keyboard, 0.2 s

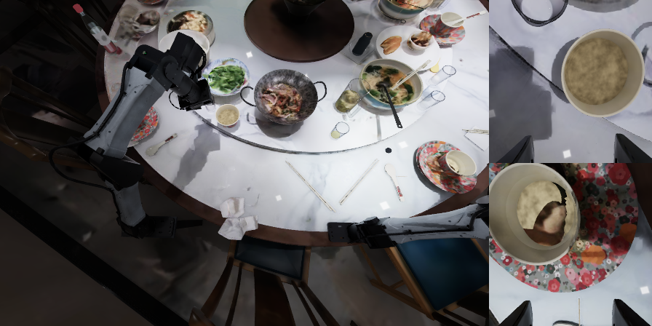R 771 539 138, 12 97 20, -3 20 -98, 45. L -156 510 387, 17 94 29, 96 -22 16, 45. Camera 718, -3 95 31, 100 3 0

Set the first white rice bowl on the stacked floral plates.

-
